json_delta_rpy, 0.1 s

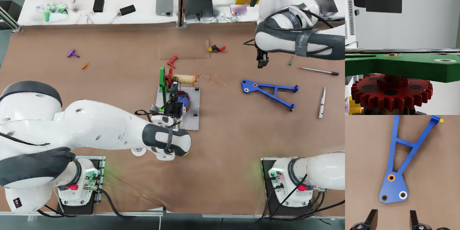R 486 -368 240, -9 -26 -96, -99 7 7, 41. L 394 27 241, 98 -12 16, -16 2 99, 36. Camera -10 28 930, 33 2 -94, 0 -100 -3

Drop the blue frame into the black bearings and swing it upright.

{"right": {"position": {"x": 0.9, "y": -4.1, "z": -13.9}, "rotation": {"roll": -4.0, "pitch": 0.0, "yaw": -0.3}, "grip": 0.49}, "left": {"grip": 0.00}}
